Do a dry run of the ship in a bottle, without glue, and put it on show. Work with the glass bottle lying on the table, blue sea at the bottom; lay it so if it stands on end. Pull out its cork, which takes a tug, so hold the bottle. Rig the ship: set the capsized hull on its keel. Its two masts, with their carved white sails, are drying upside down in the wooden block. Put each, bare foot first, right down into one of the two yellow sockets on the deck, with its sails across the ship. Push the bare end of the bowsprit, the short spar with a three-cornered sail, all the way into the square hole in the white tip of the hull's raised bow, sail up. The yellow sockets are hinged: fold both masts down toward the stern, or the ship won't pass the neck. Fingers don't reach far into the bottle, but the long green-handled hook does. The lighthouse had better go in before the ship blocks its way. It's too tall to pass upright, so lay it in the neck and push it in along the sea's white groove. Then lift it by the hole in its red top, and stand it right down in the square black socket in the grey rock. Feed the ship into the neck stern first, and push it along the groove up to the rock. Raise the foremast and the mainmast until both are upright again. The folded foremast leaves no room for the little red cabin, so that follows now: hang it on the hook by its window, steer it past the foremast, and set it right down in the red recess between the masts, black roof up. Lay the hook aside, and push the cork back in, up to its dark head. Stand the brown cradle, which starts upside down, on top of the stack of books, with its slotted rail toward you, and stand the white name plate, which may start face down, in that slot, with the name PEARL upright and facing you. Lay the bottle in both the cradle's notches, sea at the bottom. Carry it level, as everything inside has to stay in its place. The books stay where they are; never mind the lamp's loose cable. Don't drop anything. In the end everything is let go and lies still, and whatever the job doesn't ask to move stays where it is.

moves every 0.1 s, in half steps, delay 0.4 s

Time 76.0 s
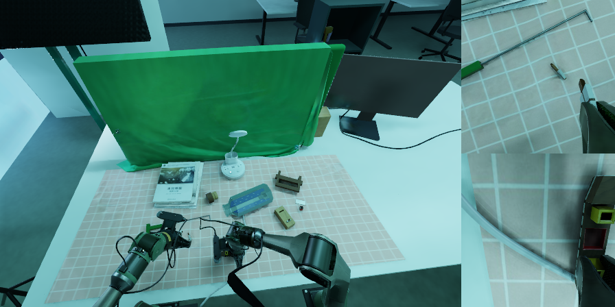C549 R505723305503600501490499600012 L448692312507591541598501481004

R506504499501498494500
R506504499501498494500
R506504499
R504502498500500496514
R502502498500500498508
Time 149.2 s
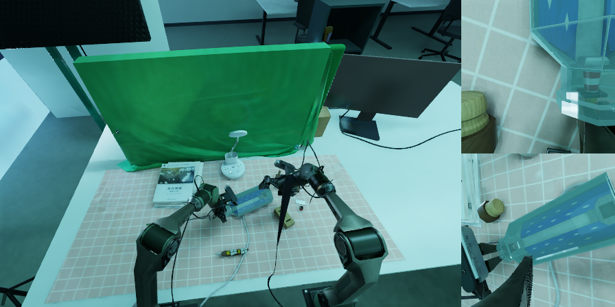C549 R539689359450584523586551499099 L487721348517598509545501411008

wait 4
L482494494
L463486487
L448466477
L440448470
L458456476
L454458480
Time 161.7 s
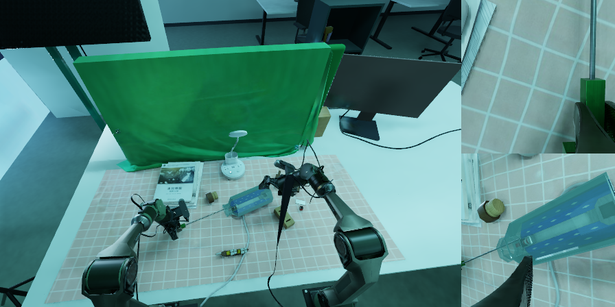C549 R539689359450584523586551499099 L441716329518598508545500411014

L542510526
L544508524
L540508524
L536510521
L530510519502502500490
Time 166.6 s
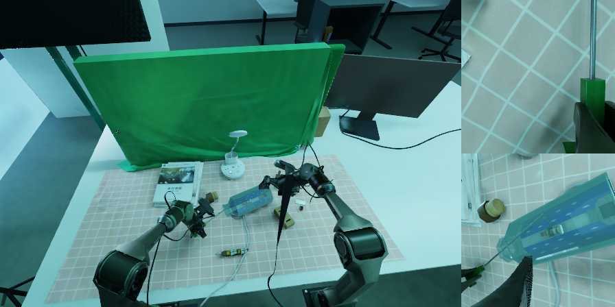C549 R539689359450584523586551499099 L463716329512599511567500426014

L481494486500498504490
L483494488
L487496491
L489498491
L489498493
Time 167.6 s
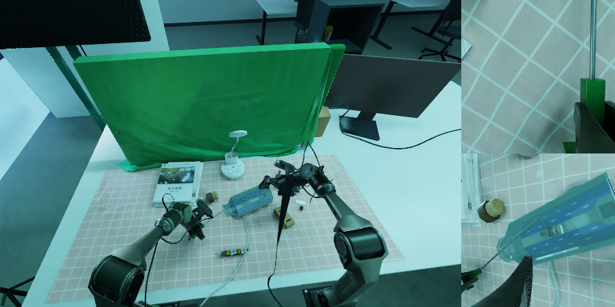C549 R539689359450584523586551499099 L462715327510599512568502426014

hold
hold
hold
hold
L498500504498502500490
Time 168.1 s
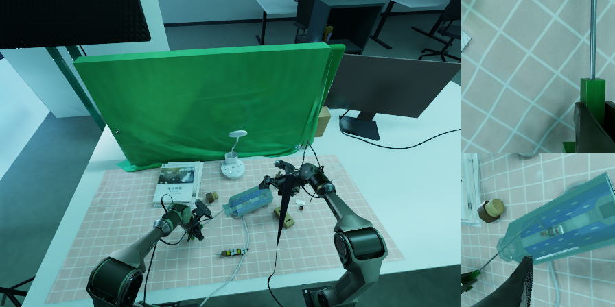C549 R539689359450584523586551499099 L461715326510599511568502427014

L493502505498506500490
L495502506500506500490
L501500506
L505500507
L506500505
L506500505
L503500506
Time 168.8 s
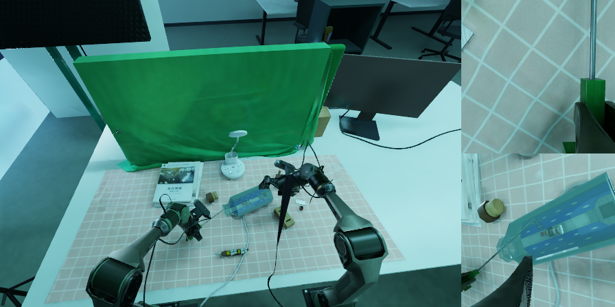C549 R539689359450584523586551499099 L459715326509599511568502427014

L504500504
L504500504
L504500504
hold
hold
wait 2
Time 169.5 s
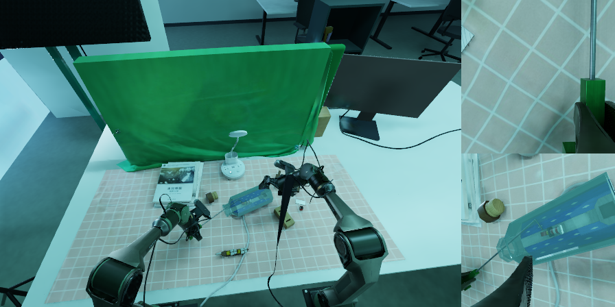C549 R539689359450584523586551499099 L459715326509599511567502426014

hold
L502500500
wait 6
L500500504500506498490
L497500510502512496490
L495502512502512498490
L491502511502510498490
L491502511502508498490
L493502511502508498490
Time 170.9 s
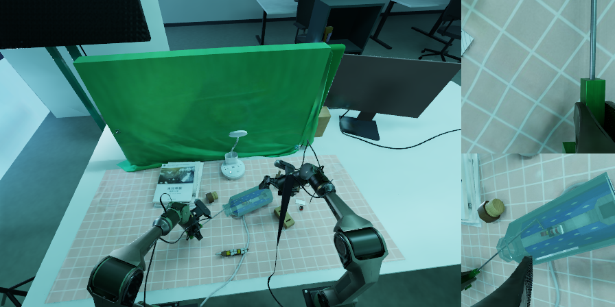C549 R539689359450584523586551499099 L460715327510599511566501425014

L493502511502510498490
L493504511502508500490
L493502511502510500490
L493502511500510498490
L493502511500510498490
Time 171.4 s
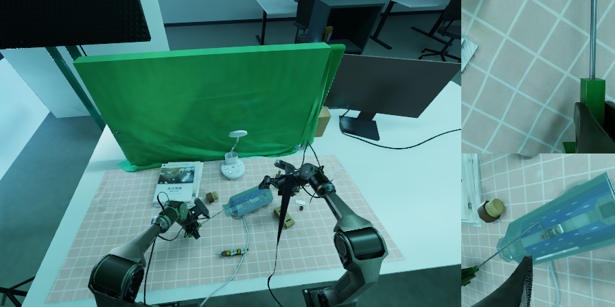C549 R539689359450584523586551499099 L458715328512599510561501421014

L493504509500510498490
L493504507502508500490
L493504507502508500490
L493504507500510500490
L493504507500512500490
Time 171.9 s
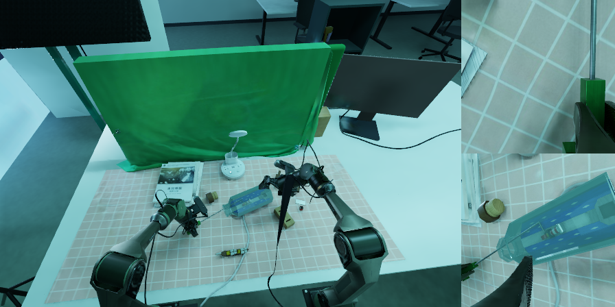C549 R539689359450584523586551499099 L457716331514598511557501418014

L493504507500512498490
L495504508500512498490
L495504508500514498490
L495504508502516498490
L495506510500516500490
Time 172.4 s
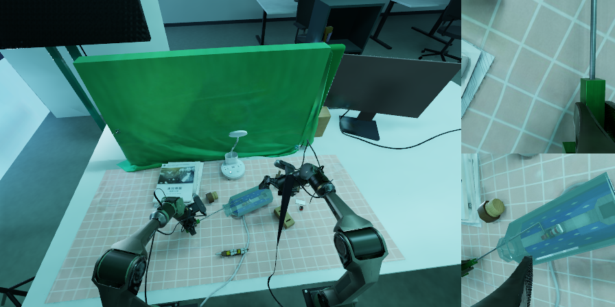C549 R539689359450584523586551499099 L455716333515598511554501416014

L493506509500512500490
L495506506498508500490
L496506500498506500490
L498504496
L499504494
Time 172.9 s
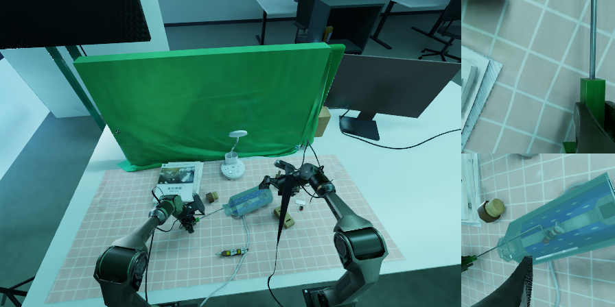C549 R539689359450584523586551499099 L455717336517598511548502412014

L499502494
L499502494
L499502494
L499502494
L499502494
L499502494
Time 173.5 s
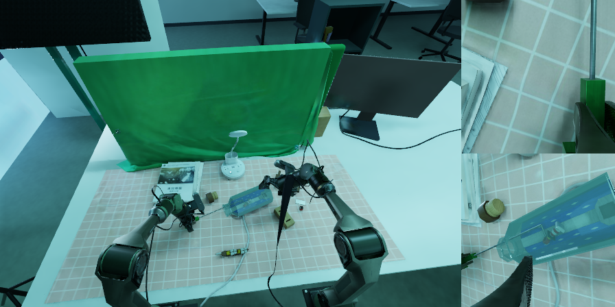C549 R539689359450584523586551499099 L454717337517598511546502411014

L498502496
L498502496
L500502496
L500502496
L500502496
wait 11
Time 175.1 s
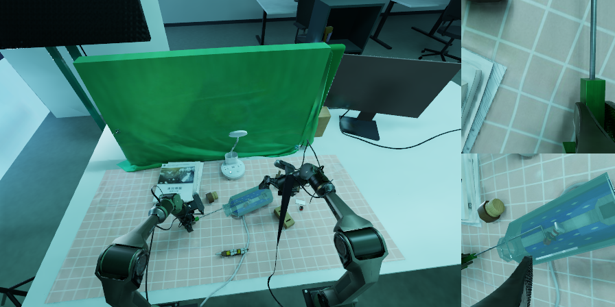C549 R539689359450584523586551499099 L454717337518598511545502411014

hold
hold
hold
hold
hold
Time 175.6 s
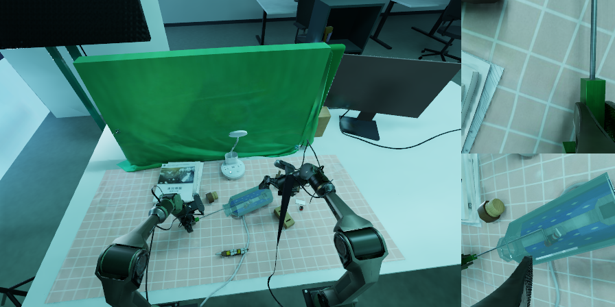C549 R539689359450584523586551499099 L454717336518598510544501410014

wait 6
L498500504502496500490
L495498506502494500490
L498498502502494500490
L500498500
L502496500502496500490
L504494500
L504492500504498500490
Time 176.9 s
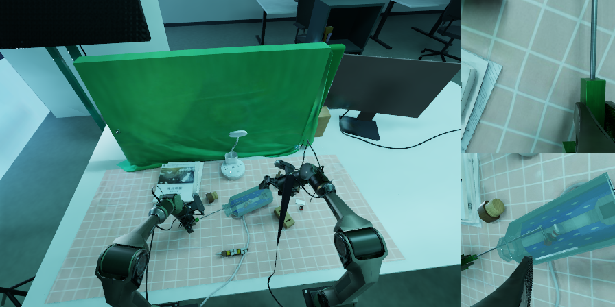C549 R539689359450584523586551499099 L454718336517598509546500411014

L504490500504498500490
L506488503
L506486503504496500490
L506486503504496500490
L504488502504496498490
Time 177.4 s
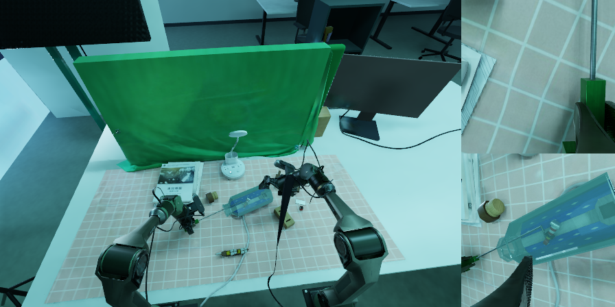C549 R539689359450584523586551499099 L454719334516598508549499413014

L504488500504494498490
L504488500504494498490
L504488500504494498490
L504488502506496501490
L504488504506498501490
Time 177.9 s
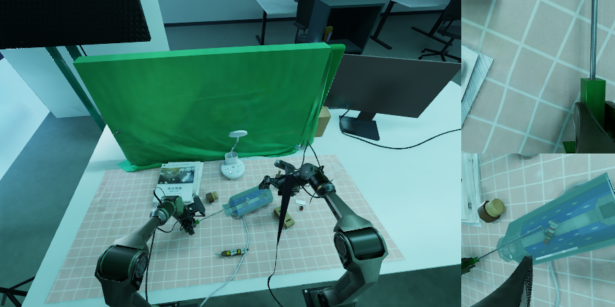C549 R539689359450584523586551499099 L454718333515599508550499413014

L501488508506498499490
L501488508
L501488508
L501488508
L501490510
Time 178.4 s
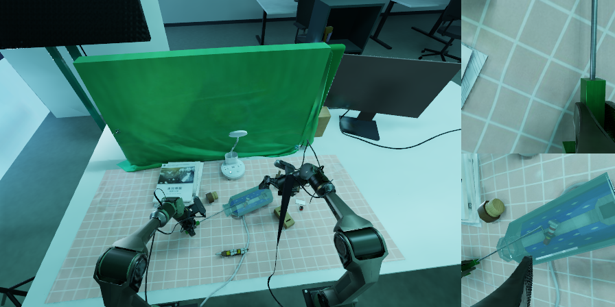C549 R539689359450584523586551499099 L455718332515599508552499414014

L501492510
L501494508
L501496506
L500496504
L500496504
L500498502
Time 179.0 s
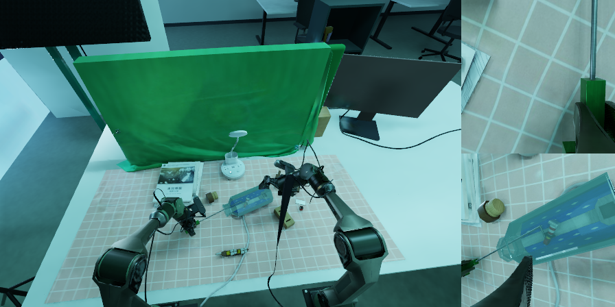C549 R539689359450584523586551499099 L455717332515598509552500415014

L502498502
hold
L502498496500492500490
L505496492500486502490
L507498487498482502490
L508502479498484502490
L506502476498484502490
L506502476498484504490
L508502481498484504490
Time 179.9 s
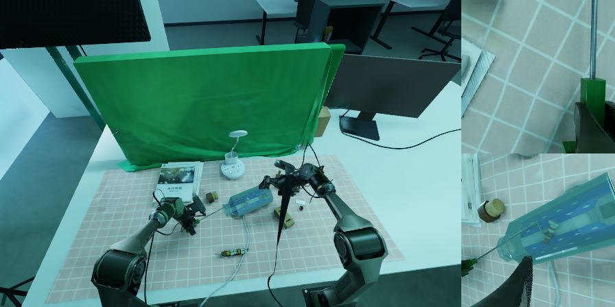C549 R539689359450584523586551499099 L456716333515598511555501417014

L512504483498484504490
L515504485498486504490
L517504488498488504490
L516504495498494502490
L516504501
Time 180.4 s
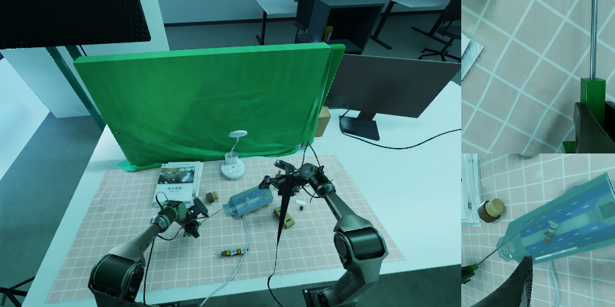C549 R539689359450584523586551499099 L458715329513598512563501422014

L509506509500504502490
L507506513500506502490
L503510512498508502490
L501510510498510502490
L499510510498510502490
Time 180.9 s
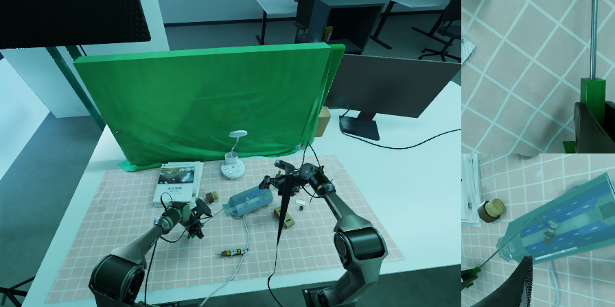C549 R539689359450584523586551499099 L461715328512599512567501426014

L499510508498510500490
L499512508498508500490
L499512508496508500490
L499512510498508500490
L499510510498508500490
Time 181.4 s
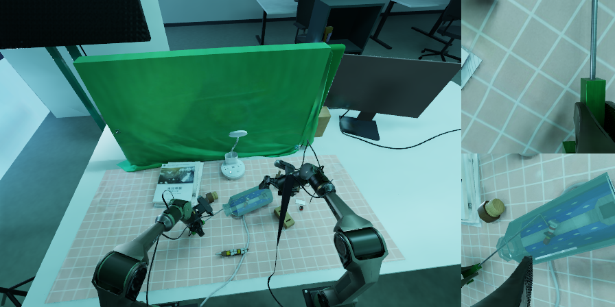C549 R539689359450584523586551499099 L462715331512598513563502423014

L499510508498508500490
L499512508496508500490
L499512508496506500490
L499512506496506500490
L500510502
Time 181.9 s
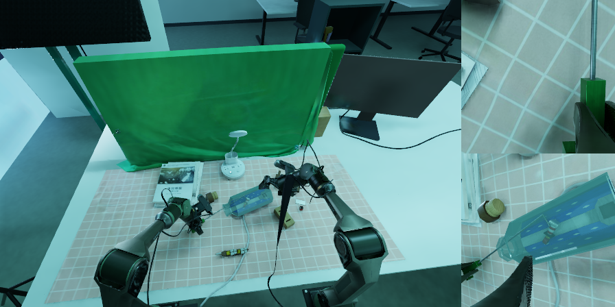C549 R539689359450584523586551499099 L461715333514598513560502420014

L500510498
L500510496
L500510496
L500510496
L500508496
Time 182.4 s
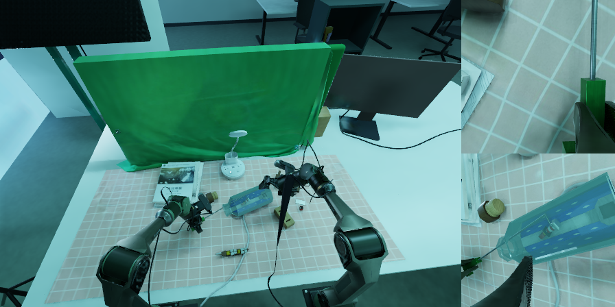C549 R539689359450584523586551499099 L461716335515598513557502418014

L500504496
hold
hold
hold
hold
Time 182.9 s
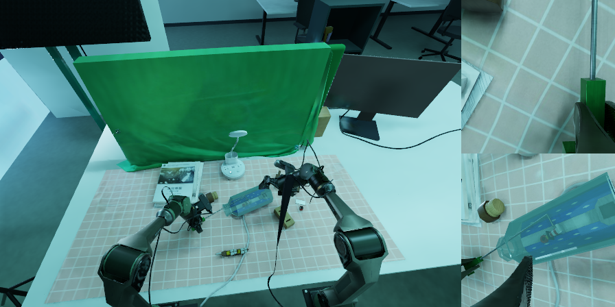C549 R539689359450584523586551499099 L461717335515598512556501417014

hold
L504502498504492496490
L508502499511486495490
L504504496518484498490
L500500496528484503490
L498496498533488507490
L496492502537492511490
L496492504537492511490
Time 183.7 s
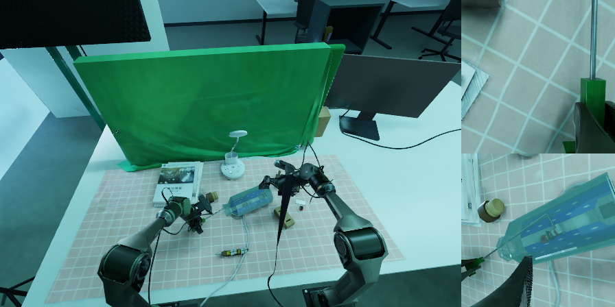C549 R539689359450584523586551499099 L462718334515598513559501419014

L496490504537492511490
L498490502537492509490
L498490500537492509490
L496490498537494509490
L494492497535494509490
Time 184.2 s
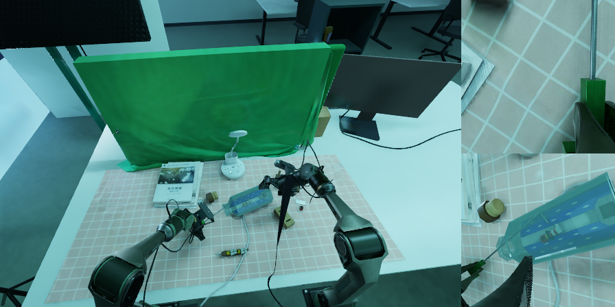C549 R539689359450584523586551499099 L461719332507595531562520424014

L492492497535496509490
L490492495535496511490
L490490495535496511490
L490488495537498513490
L488486495537498515490
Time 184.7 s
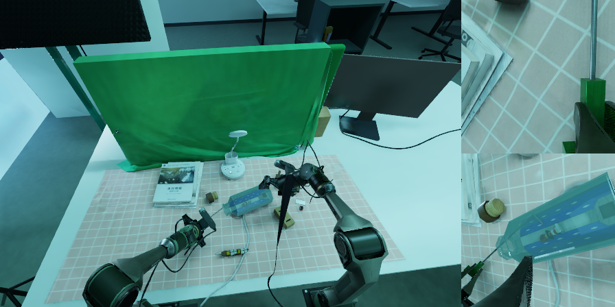C549 R539689359450584523586551499099 L460719331496586551560543433014

L488488495537498515490
L491494493527498513490
L493500491519500510490
L497504490513502509490
L499506490511504509490
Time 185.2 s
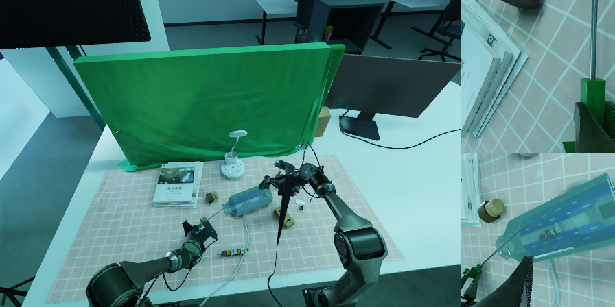C549 R539689359450584523586551499099 L459719329488571569554563444014

L499506490509506509490
L497504492505504507490
L497500494504504504490
L496500496
L496500496
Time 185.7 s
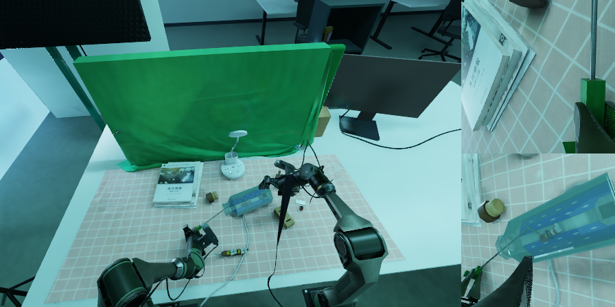C549 R539689359450584523586551499099 L458720327484563576549572451014

L496500498
L496500498
hold
hold
hold
hold
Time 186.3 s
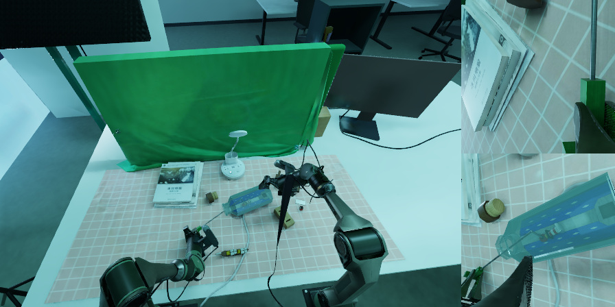C549 R539689359450584523586551499099 L458720327484562577547573451014

hold
L498500500500500502490
L494498499498500504490
L494498499
L496498500498500504490
L496498500498500502490
L498496502
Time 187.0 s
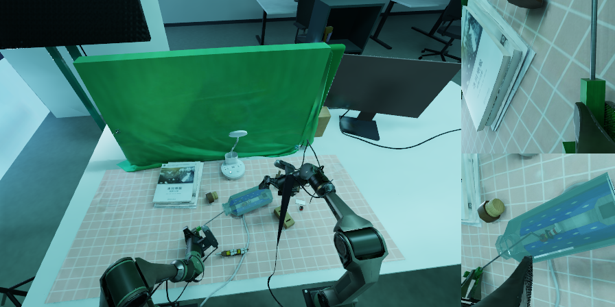C549 R539689359450584523586551499099 L458720327484561578546574451014

L500496502498500502490
hold
L500496502
L504494504498498498490
L506496505
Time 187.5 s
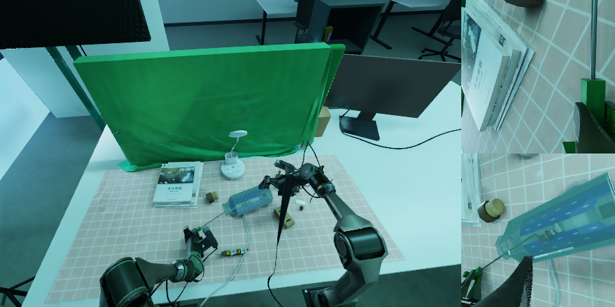C549 R539689359450584523586551499099 L457720326483561577542575449014

L506498503
hold
hold
hold
hold
